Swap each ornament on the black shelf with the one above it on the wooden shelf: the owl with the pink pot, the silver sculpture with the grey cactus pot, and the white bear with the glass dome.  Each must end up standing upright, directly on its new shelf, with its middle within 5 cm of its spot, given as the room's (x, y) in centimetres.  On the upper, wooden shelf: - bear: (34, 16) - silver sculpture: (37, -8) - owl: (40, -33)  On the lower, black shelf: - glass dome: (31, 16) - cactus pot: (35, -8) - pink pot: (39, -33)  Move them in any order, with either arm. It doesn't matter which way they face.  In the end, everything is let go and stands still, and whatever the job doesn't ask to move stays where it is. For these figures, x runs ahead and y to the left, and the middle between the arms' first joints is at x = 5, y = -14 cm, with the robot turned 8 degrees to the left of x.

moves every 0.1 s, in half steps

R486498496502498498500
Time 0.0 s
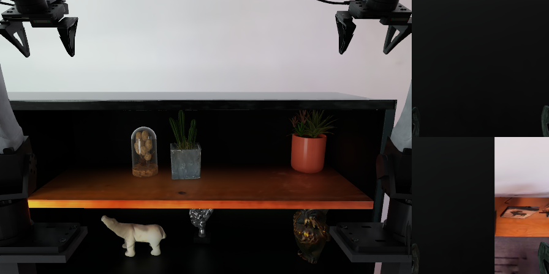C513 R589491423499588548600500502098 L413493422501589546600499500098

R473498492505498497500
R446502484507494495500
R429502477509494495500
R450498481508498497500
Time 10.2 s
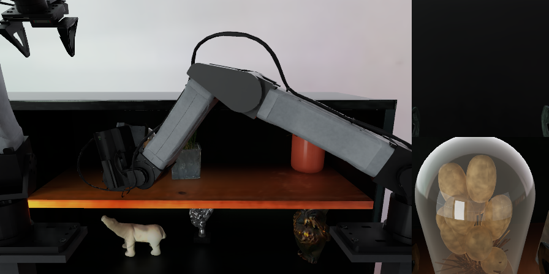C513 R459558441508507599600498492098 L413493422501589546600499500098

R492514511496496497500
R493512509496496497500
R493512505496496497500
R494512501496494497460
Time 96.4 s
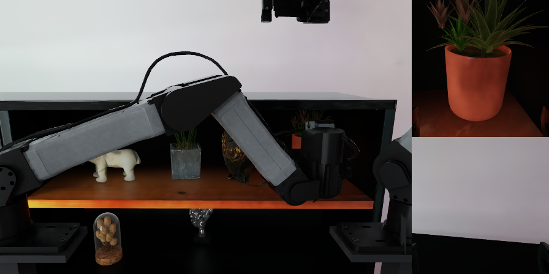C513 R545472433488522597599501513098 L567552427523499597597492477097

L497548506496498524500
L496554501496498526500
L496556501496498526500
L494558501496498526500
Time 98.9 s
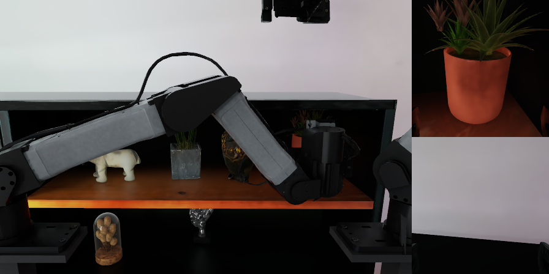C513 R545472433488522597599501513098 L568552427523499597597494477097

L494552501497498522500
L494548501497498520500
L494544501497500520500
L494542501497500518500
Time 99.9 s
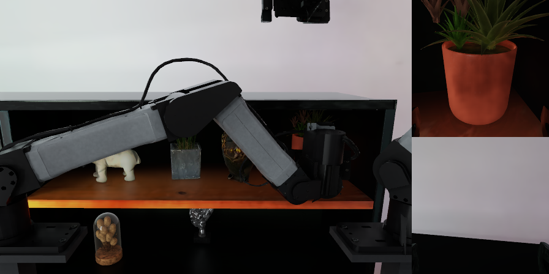C513 R545472433488522597599501513098 L568555432520501598598497480097

L505554563494496525500
L509552562495498523500
L512552558495502523500
L513556550492506525500
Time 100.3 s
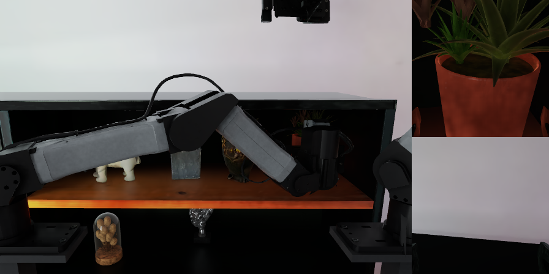C513 R545472433488522597599501513098 L569554442517500598598496483097

L511558534492506527500
L510558528492506525500
L511556524495508523500
L509556520495508523500
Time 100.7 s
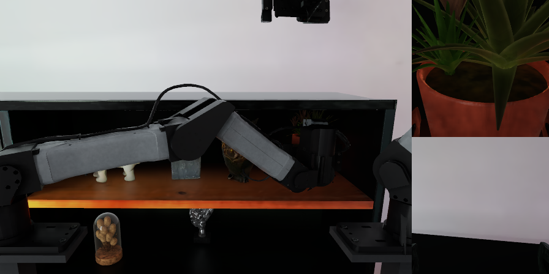C513 R545472433488522597599501513098 L571556448519501598598497481097

L505554519495506523500
L506548517495506521500
L504546511495504519500
L503546505493504519500
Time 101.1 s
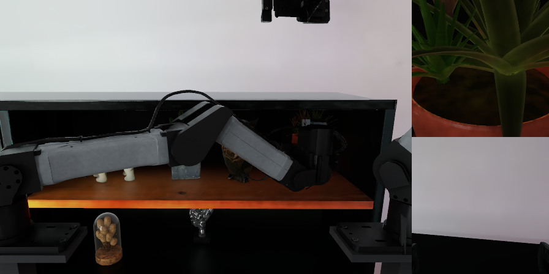C513 R545472433488522597599501513098 L571556451521500598598498479097

L502548500493504519500
L500550498493504519460
L500548500493502519460
L498548500493502519460
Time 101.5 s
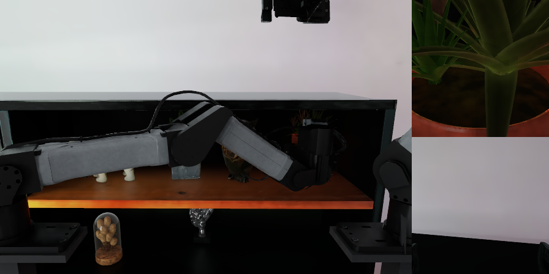C513 R545472433488522597599501513098 L572556451522501598598499478086

L496546499493500517460
L496546499493500517460
L498534500496500514490
L498522500497500510490
L498524500497500510490
L498524500497500510490
L498524500497500510490
L498524500497500510490
L498524500497500510490
L498524500497500510490
L498524500497500510490
L498524502497500510490
L498524500497500510490
L498524500497500510490
L498524500497500510490
L498522500497500510490
L498524500497500510490
L498522500497500510490
L498522500497500510490
L498522500497500510490
L498522500497500510490
L498522500497500510490
L498522500497500510490
L498522500497500508490
L498522500497500508490
L498522500497500508490
L498520500497500508490
L498522500497500508490
L498520500497500508490
L496476485503498496490
L494430471506494485490
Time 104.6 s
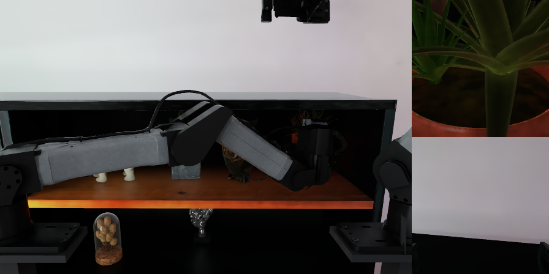C513 R545472433488522597599501513098 L572556451522501598598499478086

L487406439507492477490
L478380416511488469490
L471386399511488469490
L471392395511492467490
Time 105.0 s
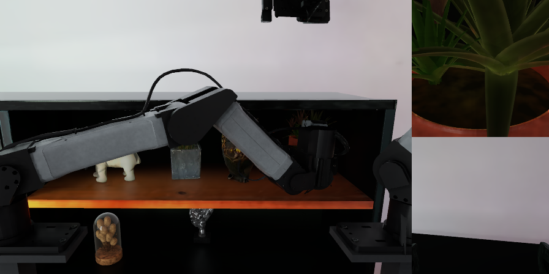C513 R545472433488522597599501513098 L567556441518502598598501482086

L477392422511496465490
L471394433511498465490
L465398434509500465490
L469396447509500465490
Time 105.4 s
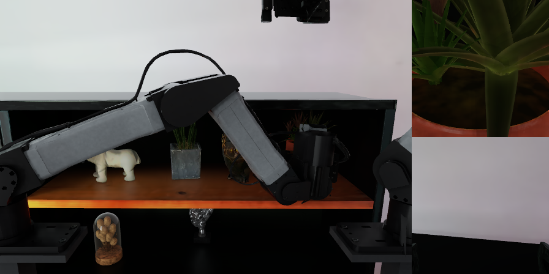C513 R545472433488522597599501513098 L561556430519502598598502481086

L469400439509502465490
L468402431509504465490
L473402439509504465490
L471404433507506467490
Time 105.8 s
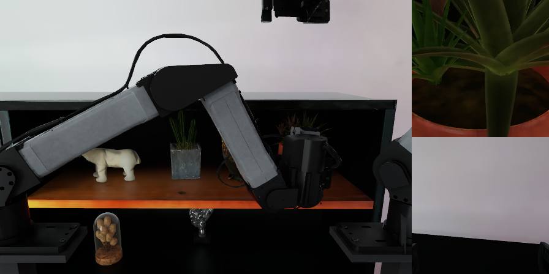C513 R545472433488522597599501513098 L555556421521502598598502479086

L468408431507508465490
L472408443507506465490
L473410437505508464490
L469412435505508464490
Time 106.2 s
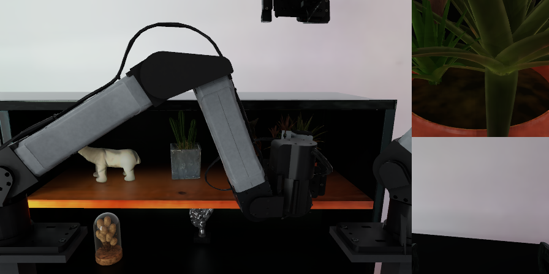C513 R545472433488522597599501513098 L549556412525502597597502475086

L472412443505508466490
L471414439505508464490
L467418434503510464490
L469418447503508464490
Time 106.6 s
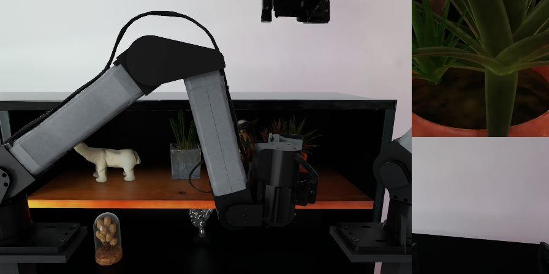C513 R545472433488522597599501513098 L542556403530502595595503470086

L471420439503508466490
L470422433501508464490
L474422444501506466490
L477426434499504465490
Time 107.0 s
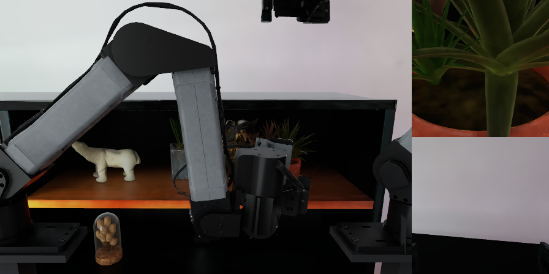C513 R545472433488522597599501513098 L537556395535502594594503465086

L480428428497502463490
L483428439497500463490
L488452446495500467490
L490474456495500469490
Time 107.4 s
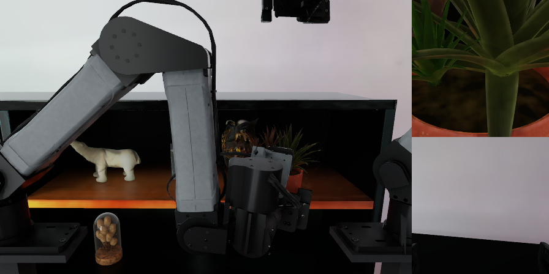C513 R545472433488522597599501513098 L535557384539502592592505461086

L489486464493498469490
L492510471492498471490
L496532473490498470490
L502536476491498468490
